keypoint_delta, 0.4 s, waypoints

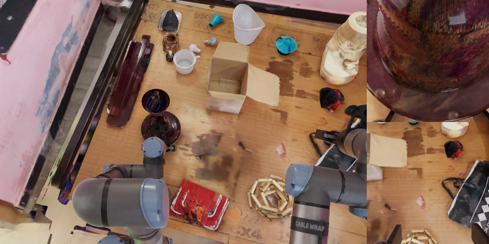R 463 890 372, 12 88 45, 97 0 -25, 87. L -105 1351 514, 2 94 35, 100 -1 -3, 87. Camera 1363, 0 90 43, 100 0 0

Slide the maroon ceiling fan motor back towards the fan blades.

R500500500496500501505500498 L502499528503501501494500501
